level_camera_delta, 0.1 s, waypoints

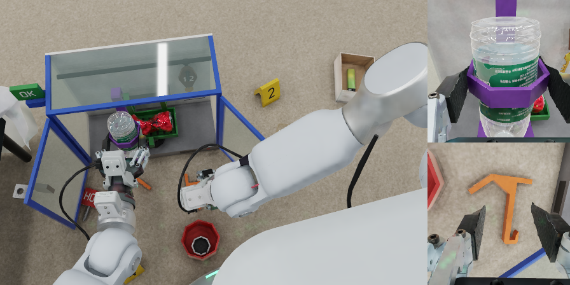R -32 1070 275, -26 94 24, -24 -30 92, 47. L -203 929 374, -4 25 97, 100 -5 6, 70. Camera 1172, 0 94 35, 100 0 0

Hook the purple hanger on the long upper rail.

R500538535479514478505 L436506538514491508459
